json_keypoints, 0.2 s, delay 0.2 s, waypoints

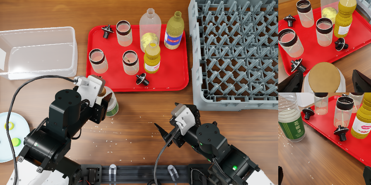R 180 -76 149, 65 63 -43, 70 -72 1, 94. L 239 131 219, 73 -37 -58, -44 -90 1, 60. Camera 18 5 889, 31 1 -95, -1 -100 -2
{"right": {"points": [102.0, -150.8, 200.6, 140.2, -34.9, 148.3, 219.3, -116.4, 148.9]}, "left": {"points": [151.5, 175.3, 288.9, 221.1, 95.5, 219.7, 256.5, 167.2, 218.9]}}

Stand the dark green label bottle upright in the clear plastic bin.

{"right": {"points": [101.9, -150.5, 200.9, 139.6, -34.5, 148.0, 219.2, -116.1, 148.7]}, "left": {"points": [154.6, 173.4, 287.8, 225.3, 94.7, 218.3, 260.0, 167.3, 218.0]}}
